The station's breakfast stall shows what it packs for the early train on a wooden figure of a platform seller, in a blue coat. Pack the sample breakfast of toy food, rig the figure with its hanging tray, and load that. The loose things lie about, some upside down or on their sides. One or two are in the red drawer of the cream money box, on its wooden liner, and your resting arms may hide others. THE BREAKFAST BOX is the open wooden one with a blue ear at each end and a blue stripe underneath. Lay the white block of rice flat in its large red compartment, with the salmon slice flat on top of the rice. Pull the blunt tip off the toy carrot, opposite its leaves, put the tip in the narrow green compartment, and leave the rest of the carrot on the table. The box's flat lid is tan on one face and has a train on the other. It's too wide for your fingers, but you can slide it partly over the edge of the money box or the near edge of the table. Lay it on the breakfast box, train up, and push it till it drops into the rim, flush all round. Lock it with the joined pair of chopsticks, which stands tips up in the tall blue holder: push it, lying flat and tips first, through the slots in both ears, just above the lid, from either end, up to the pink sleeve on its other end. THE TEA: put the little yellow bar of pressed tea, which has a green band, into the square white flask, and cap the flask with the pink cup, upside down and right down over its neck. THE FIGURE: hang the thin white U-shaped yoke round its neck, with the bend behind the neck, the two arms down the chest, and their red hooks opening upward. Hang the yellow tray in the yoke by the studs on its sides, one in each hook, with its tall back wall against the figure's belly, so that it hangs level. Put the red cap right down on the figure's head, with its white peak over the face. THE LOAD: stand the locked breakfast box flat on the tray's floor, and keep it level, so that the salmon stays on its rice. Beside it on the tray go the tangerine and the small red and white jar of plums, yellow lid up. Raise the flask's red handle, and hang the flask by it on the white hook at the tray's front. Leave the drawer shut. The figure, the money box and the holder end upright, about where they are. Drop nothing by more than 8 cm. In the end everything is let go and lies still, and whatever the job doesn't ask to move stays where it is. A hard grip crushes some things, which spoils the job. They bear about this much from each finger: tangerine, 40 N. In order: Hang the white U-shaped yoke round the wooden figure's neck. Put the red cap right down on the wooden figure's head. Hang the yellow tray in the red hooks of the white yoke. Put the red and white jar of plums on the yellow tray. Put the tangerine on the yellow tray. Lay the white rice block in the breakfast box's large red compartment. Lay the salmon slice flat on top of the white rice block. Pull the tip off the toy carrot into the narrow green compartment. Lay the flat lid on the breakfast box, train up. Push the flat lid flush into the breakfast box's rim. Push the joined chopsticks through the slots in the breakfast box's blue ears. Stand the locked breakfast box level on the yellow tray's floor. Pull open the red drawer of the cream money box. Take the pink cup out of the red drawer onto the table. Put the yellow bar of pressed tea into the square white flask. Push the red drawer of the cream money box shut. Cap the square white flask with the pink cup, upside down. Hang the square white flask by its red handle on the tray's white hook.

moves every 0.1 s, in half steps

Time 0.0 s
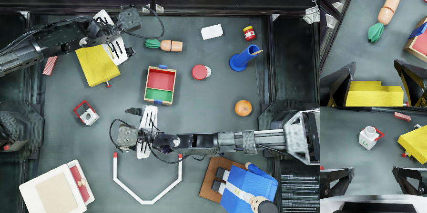C583 R478686259430566527484522404065 L482682323545585528545506411065

R511488506489504504500
R524476514481508507500
R543444532461518518500 L497504481496494501500
R560418544447528526500 L496506463491488503500
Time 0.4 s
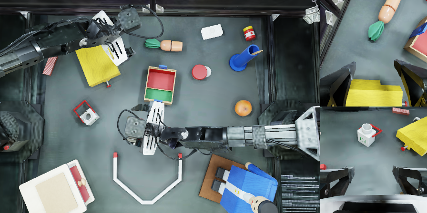C583 R484683261429567521478507403065 L481683322543586528548504412065

R569406548440530533492 L491512417485474508495
R571408546440532535492 L492510377480464511495
R572412544443532539492 L488514350477460514492
R570414542444532541500 L483516345475458516494
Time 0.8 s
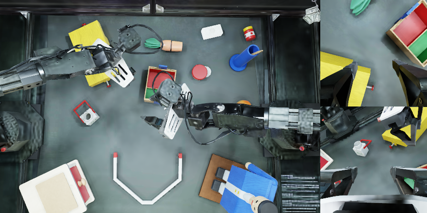C583 R497669270419557514462467414055 L479687301530592524570496429058

R572416544448532544494 L479518346473456518492
R572420544450532544500 L476518348473454518494
R572420544452532547494 L479518346473454516492
R571420546455532549500 L477520342471454515495
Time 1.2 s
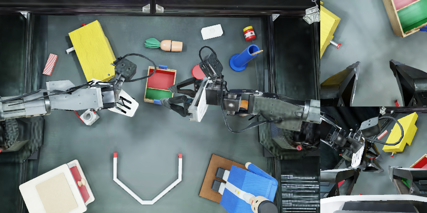C583 R510654277409538516461433436048 L475691274514598514590493456049

R573422549459532552495 L477522342469454517493
R573424549461532554500 L475526342469454517494
R573424549462532557494 L477528346471456517492
R573424549464530557495 L476528350471456517495
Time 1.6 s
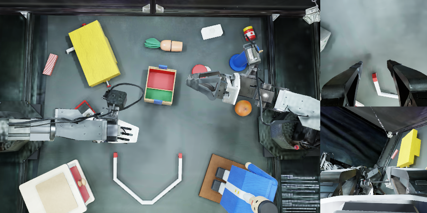C583 R521642285405515526475412459042 L473694250505600500599495484041

R574424553466530559494 L480522387477468514500
R576424553470528560500 L483516420484478512500
R562440545478524547500 L488510460491490507500
R547458534484518536500 L493506483497496504500
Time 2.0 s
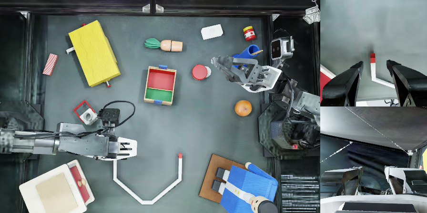C583 R536626294411485543506402479037 L471697234500599489600500501039

R521482518491510519500 L493504493
R508498511495504507500 L495504495
R499504506 L495504495
R497506504 L495504495
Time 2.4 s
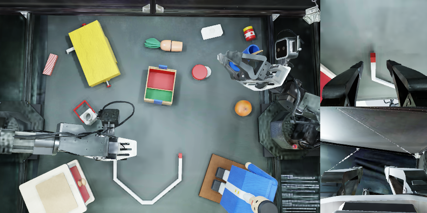C583 R538624295413481546512402482037 L471697234500599489600500502039

R495508503 L494504497
R495506503 L494504497
R495508503 L494504497
R495506503 L494504497
R495506503 L494504497
R493510503 L496502497
R493508503 L496502497
R495508503
R493508505
R493508505
R495510503
R493508503
R493508503
R495510503
R495510503
R495508503
R493508503
R495508505
R493508503
R493508503
R493508503
R495508503 L500506498
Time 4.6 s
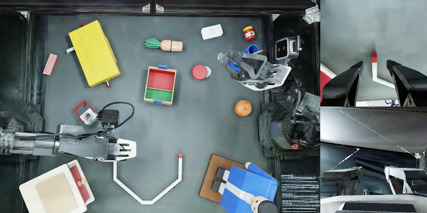C583 R538624295413481546512402482037 L470697233499599489600501501039

R493508503 L501510496
R493508503 L498510498
R493508503 L499510496
R493508503 L499514496
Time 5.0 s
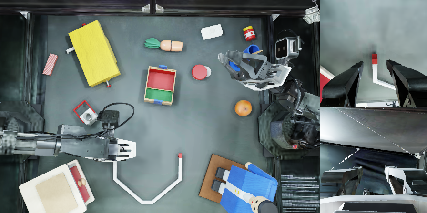C583 R538624295413481546512402482037 L470699233499599490600501501039

R493508503 L499516496
R493508503 L499518496
R493508503 L499518496
R495506503 L499514494
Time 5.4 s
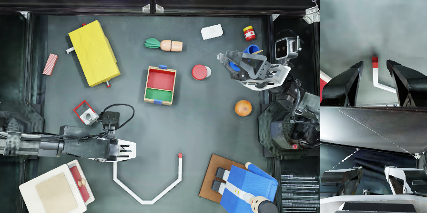C583 R538624295413481546512402482037 L470702232499599490600501501039

R495506503 L499514496
R495506503 L499516496
R495506503 L499516496
R495506503 L499516496
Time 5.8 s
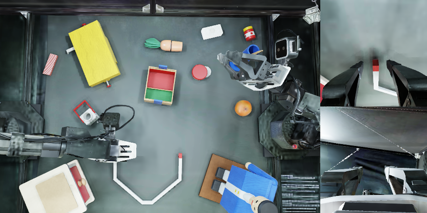C583 R538624295413481546512402482037 L470705232499599490600501501039

R495506503 L499514496
R495506503 L498516498
R495506503 L498516498
R495506503 L498516498
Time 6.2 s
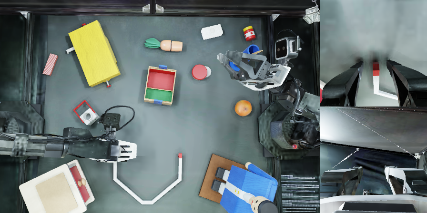C583 R538624295413481546512402482037 L470707232499599490600501501039

R495506503 L498516498
R495508503 L498516500
R495506503 L500500500
R495506503 L500500500
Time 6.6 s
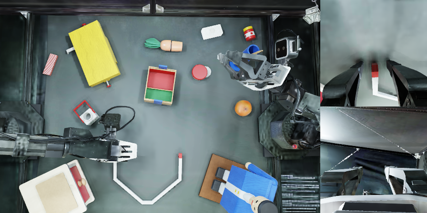C583 R538624295413481546512402482037 L470708231500599489600500502039

R495506503
R495506503
R496506501 L500500502
R496508501 L500498502
R495506503 L502498502500500500462
R495506503 L500500500500500500462
R495506503 L504498501500500498476
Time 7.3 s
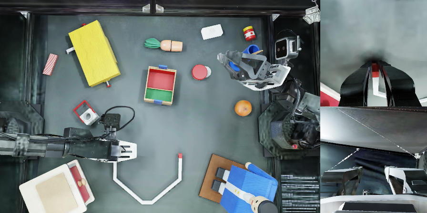C583 R538624295413481546512402482037 L470708231499599489600501502010

R496506501 L500500500500500500492
R495506503 L500500500500500500492
R495504503 L502498500500500498492
R497504504
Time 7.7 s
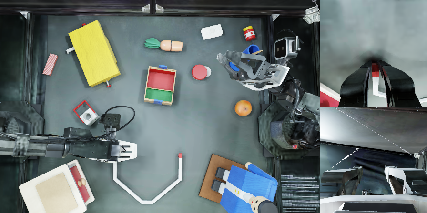C583 R538625295413481546511402482037 L470708231500599489600500502010

hold
hold
hold
hold
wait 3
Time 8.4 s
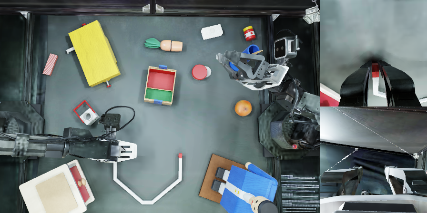C583 R538625295413482546511402482037 L470708231500599490600500502010

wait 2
L500486500
L498470502
L503436505
L509408508499500494492
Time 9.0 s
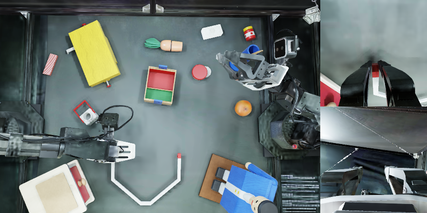C583 R538625295413482546511402482037 L469702232499599490600501501010

L532410538506498466492
L549426569511496443492
L558444593516494430492
L556454601518494430492
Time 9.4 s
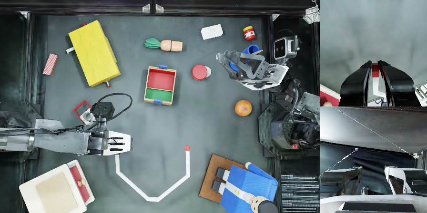C583 R538625295413482546511402482037 L475691240525597495597475502010

L557458599518496428492
L555460598518496428492
R486496486 L554458600518496428492
R474494473500496500500 L554456600520494428492
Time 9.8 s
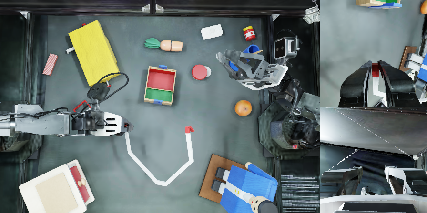C583 R537625295413482547510402482037 L486684257568573506573432498010

R440482433500488500500 L554456602518492428492
R418474409500484500500 L552456600518494428492
R403472391496480501500 L551460596520498428492
R403470391496482501500 L547462595520496428492
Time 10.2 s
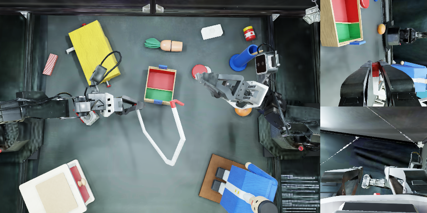C583 R522622280409483539511402482037 L496676273592536514537407493010

R425476415498486502500 L538468577517496444492
R447482439498490502500 L524476561513496458492
R474486471 L516484537510498477492
R492488487 L510486524508498489492
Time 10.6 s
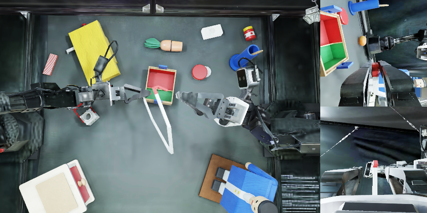C583 R513620271408484534511402484037 L499674281598514516516402489010

R499490492 L508492515507498495492
R501492492 L506492513505498497492
R501490492 L506492515
R501492492 L506492515505498497492
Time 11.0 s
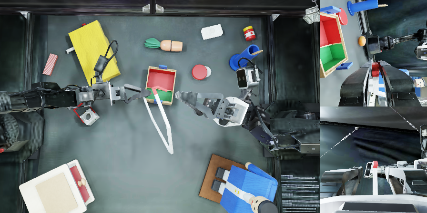C583 R513620271408484535512402485037 L499673281598514516516402488010

R501492492 L506492515
R501492492 L506492515
R501492492 L505492517
R501492492 L505492517505496497492
R501492492 L505492517505496497492
R501492492 L505492517
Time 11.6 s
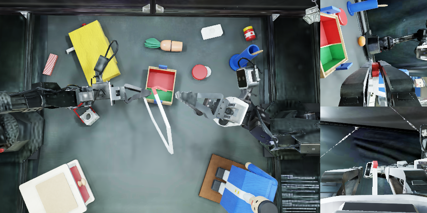C583 R513620271408484535512402485037 L499673281598513516515402488010

R501492492 L504492515
R501492492 L504494515
R503490494 L504492515
R501492494 L504492515
R501492494 L504492515
R503492494 L504492515
R503492494 L504494515
R503492494 L504492515
R503492494 L504494513
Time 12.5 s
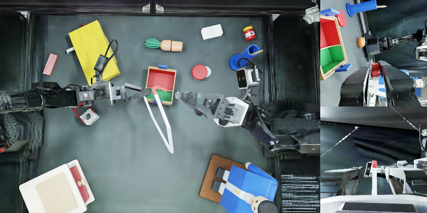C583 R513620271408483535512402484037 L500673282598512517515402487010

R503492494 L503496509
R501492494 L503498505
R501496496
hold
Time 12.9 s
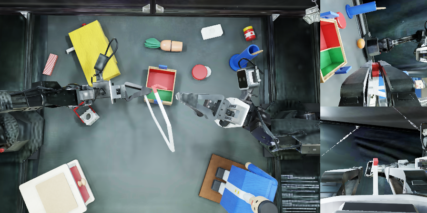C583 R513619270407483534512402484037 L500673282598512517514402486010

hold
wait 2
R493496503
R485494508
R469494515
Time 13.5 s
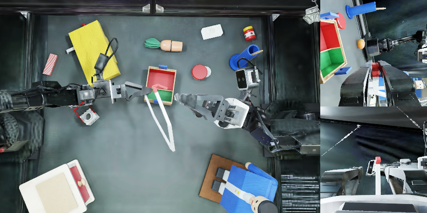C583 R512618270407482533513402483037 L500673283598512518514402486010

R462496520
R470500519
R475500518
R477498516
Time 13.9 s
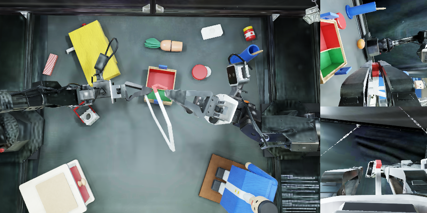C583 R507617272407482533513402483037 L500673283598512518514402486010

R477498516
R481500517
R485500516
R486500514
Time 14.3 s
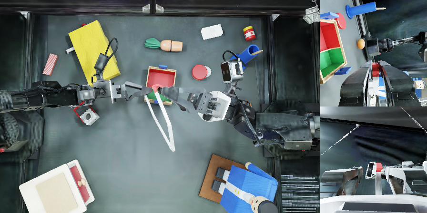C583 R504616273407482533513402483037 L500673283598512518514402486010

R486500514
R485502516
R489502514
R496502513
